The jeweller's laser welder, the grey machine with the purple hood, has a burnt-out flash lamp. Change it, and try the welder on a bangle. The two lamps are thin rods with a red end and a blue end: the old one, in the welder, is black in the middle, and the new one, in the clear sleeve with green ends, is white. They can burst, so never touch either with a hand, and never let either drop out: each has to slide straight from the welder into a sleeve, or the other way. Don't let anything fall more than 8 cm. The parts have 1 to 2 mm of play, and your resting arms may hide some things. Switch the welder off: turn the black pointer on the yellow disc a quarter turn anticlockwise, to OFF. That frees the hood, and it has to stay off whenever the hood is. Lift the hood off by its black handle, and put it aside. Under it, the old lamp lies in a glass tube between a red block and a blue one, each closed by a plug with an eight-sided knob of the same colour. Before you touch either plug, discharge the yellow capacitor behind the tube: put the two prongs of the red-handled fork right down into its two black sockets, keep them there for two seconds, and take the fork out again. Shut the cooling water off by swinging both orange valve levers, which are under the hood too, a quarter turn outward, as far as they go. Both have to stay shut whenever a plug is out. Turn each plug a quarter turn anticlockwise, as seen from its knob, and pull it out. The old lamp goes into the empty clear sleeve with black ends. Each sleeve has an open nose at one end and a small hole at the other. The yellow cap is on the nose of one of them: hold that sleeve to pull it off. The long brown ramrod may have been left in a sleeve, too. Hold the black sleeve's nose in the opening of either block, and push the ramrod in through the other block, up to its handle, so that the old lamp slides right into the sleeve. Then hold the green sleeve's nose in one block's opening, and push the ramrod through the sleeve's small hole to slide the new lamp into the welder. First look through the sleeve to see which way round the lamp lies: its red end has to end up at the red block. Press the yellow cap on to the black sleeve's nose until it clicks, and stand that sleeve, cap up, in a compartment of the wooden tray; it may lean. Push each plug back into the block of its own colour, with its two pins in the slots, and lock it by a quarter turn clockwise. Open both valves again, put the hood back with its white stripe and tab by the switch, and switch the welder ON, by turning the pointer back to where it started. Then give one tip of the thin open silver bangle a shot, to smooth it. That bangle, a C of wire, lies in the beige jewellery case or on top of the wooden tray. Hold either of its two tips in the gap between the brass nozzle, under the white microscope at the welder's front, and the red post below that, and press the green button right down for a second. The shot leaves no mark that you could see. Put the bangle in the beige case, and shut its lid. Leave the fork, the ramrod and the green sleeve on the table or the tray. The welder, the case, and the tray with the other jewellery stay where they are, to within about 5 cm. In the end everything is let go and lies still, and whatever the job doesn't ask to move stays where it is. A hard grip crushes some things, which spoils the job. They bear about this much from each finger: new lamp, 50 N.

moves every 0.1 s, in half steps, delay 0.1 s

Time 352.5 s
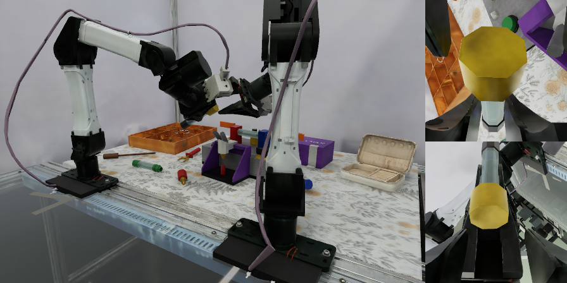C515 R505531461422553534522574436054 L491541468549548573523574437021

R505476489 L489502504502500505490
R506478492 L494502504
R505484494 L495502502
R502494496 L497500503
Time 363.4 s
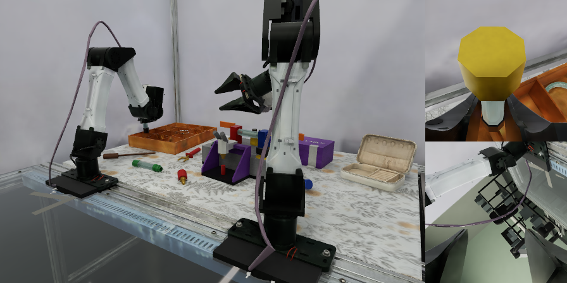C515 R505528460422551535521575437054 L421561575449510586585488552021

L492576470470502513490
L492576470470502513490
L492576470470502513490
L492576470470504513490
L491572472469504515490
L490570474469504515490
L492572474468504516490
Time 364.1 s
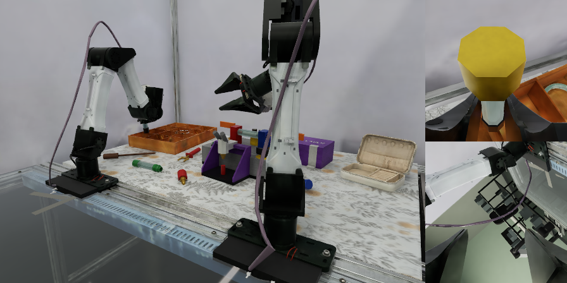C515 R505528460422551535521575437054 L420561574449509586584486552021

L494570475468504516490
L494570475466504517490
L492572474466504517490
L491572476466504517490
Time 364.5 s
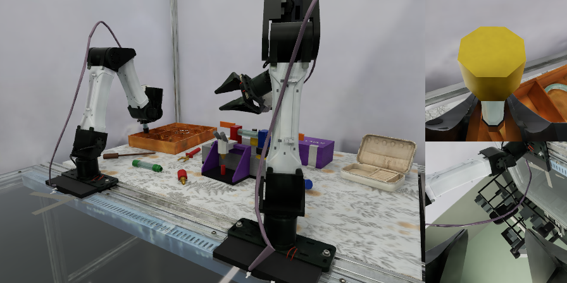C515 R505528460422551535521575437054 L420561574449509586584485552021

L492570474466504517490
L494570475466504517490
L494572475466504517490
L494572475466504517490
L500500500500500500490
hold
hold
L501504498
L501524494489502506490
L496558480472504514490
L494576475463504518490
L492574474465504519490
L492572474466504517490
L491570476466504517490
L491570476466504517490
L491572476466504517490
L494572475466504517490
L494570475466504517490
L494570475466504517490
L491570476466504517490
L489572475466504517490
L491570476466504517490
L491572476466504517490
L494570475466504517490
L491570476466504517490
L500500500500500500490
hold
hold
L503504499
hold
L500502500
L498500499500500500490
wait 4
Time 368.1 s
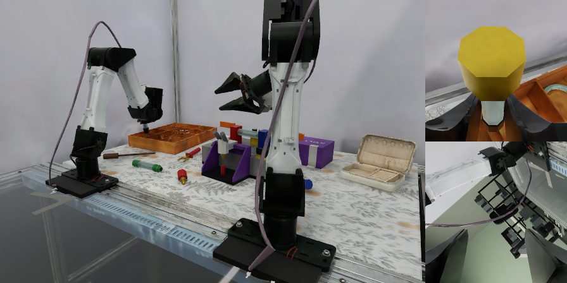C515 R505528460422551535521575437054 L420561574449508586584485552021

hold
L500486500
L501474498
L500468491496500505490
L501462483492502507490
L500462476491502511490
L500460471492502512490
L503458473497502512490
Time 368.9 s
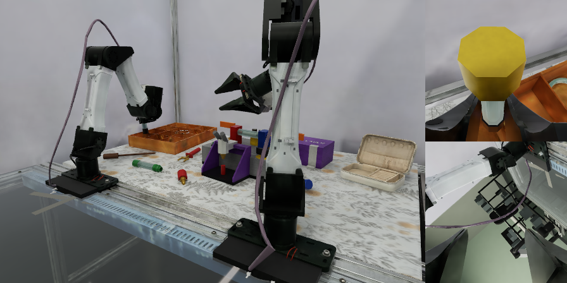C515 R505528460422551535521575437054 L420561572450512586585490551021

L504456482500500509490
L503444488506500507490
L502430490512500503490
L503424488514498504490
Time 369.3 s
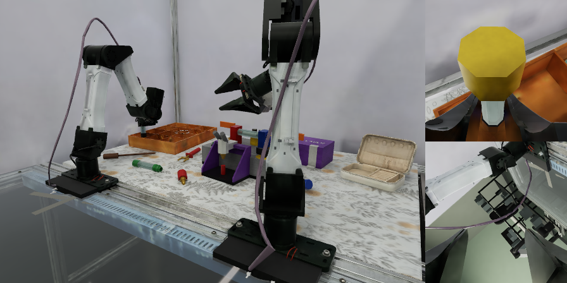C515 R505528460422551535521575437054 L420565568450517585587501550021

L505422489514498502490
L504422495515498500490
L501426498516496498490
L496428500519496497490
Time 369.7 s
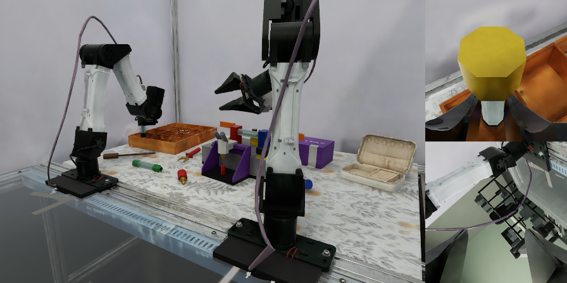C515 R505528460422551535521575437054 L421564566452518586587504548021

L497430503519494497490
L498430504520494496490
L499426506522494495490
L499426506522494495490
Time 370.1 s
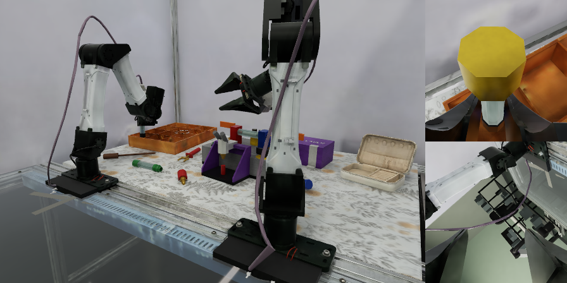C515 R505528460422551535521575437054 L421565566452519585587506548021

L499424506522494495490
L499424506522496495490
L499424506522496495490
L499424506522494495490
L501424507522494495490
L501424507522494495490
L500500500500500500490
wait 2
L502482505507498499490
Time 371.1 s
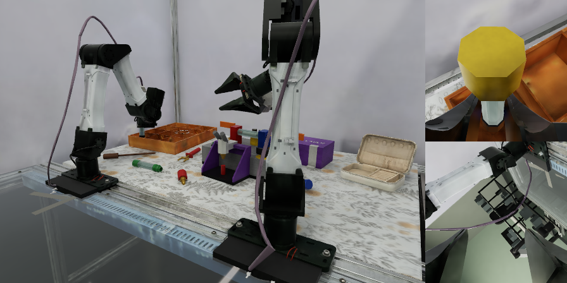C515 R505528460422551535521575437054 L420568564452522585588510547021

L504462511513498495490
L503458512516498494490
L503458512516498494490
L502458510519494493490
L502458510523490493490
L501458507526486492490
L498458505528482491490
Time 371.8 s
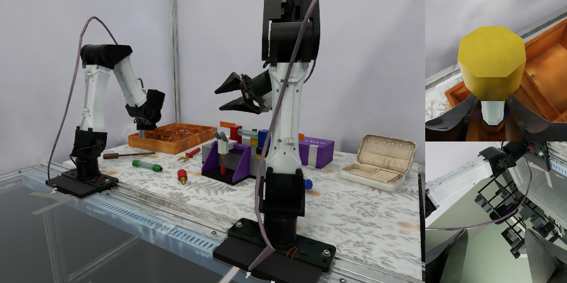C515 R505528460422551535521575437054 L420570564452523585588511547021

L497460503530480492490
L495458502531478490490
L496458500531476490490
L494458499531476490490
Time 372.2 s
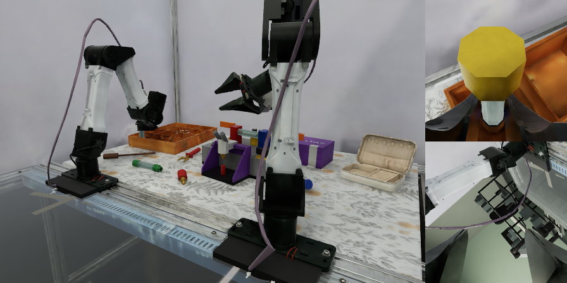C515 R505528460422551535521575437054 L420570564448519583585508552021

L496458500531478490490
L495458502531478490490
L497462503528482491490
L497464503526484492490
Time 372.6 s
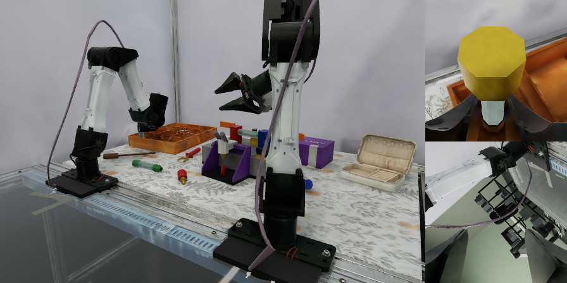C515 R505528460422551535521575437054 L419570563442514580581503558021

L498464504523488493490
L500464504521490492490
L501464503519492493490
L501466503516492494490
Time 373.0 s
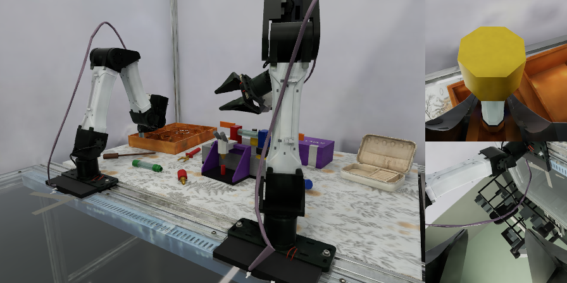C515 R505528460422551535521575437054 L419570563440512579580500560021

L501468503513492495490
L501468503513492495490
L501468503513492495490
L501468503513494495490
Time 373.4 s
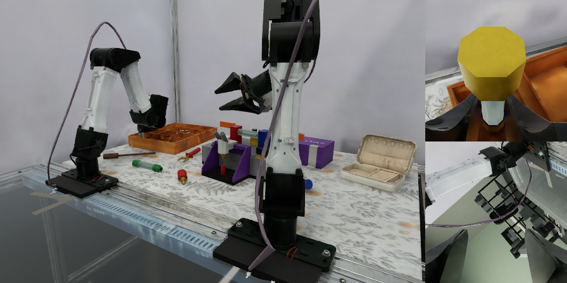C515 R505528460422551535521575437054 L419569563440512579580499561021

L501468503513494495490
L501468503512494497490
L501468503512494497490
L501468503512494497490
L501468503512494497490
L501468503512494497490
L501470503512494497490
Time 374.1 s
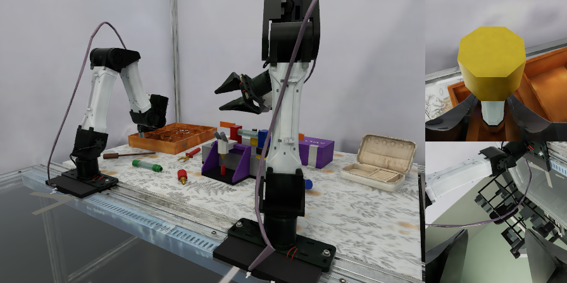C515 R505528460422551535521575437054 L419569563439511579579498561021

L503474503511496496490
L502478505508498497490
L502482505
L502484505
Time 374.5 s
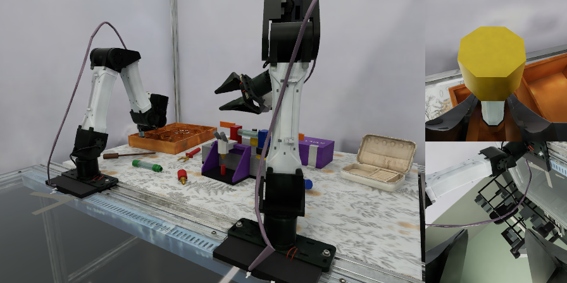C515 R505528460422551535521575437054 L419567563438509578578496563021

L502484505
L502486505
L502486505
L502486505
L503486503
L503486503
L502486505
L502486505
L502486505
L502486505
L502486505
L502486505
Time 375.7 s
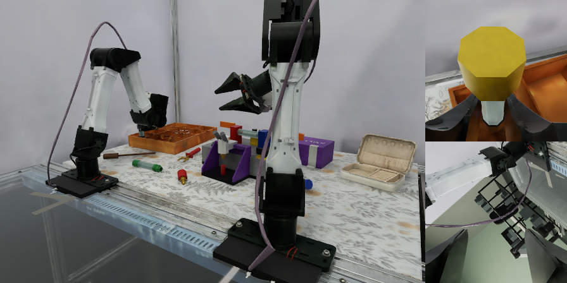C515 R505528460422551535521575437054 L419567563438509578578495563021

L502486505
L502486505
L503488503
L503488503
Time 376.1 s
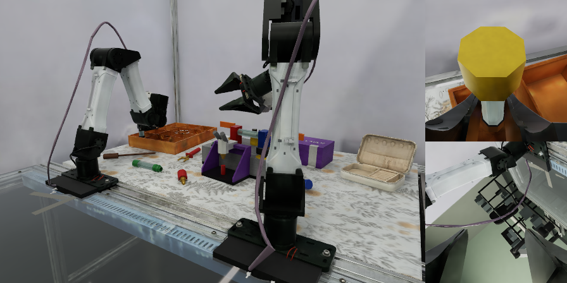C515 R505528460422551535521575437054 L419567563438508578578496563021

L502492501
L500492500
L500492500
L500492500
